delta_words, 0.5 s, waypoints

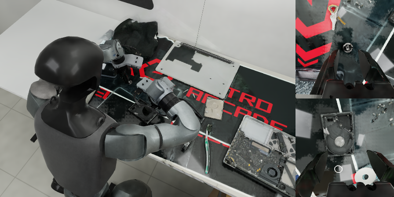R 23 819 525, -20 96 19, 71 1 70, 76. L -79 832 679, 28 96 -6, -19 -1 -98, 36. Camera 864, 0 82 57, 100 0 0

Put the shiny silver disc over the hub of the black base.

R right 76 up 1 near 19 tipaway 1 cw 8 tipleft 1 close 1 L right 0 tipaway 0 close 1
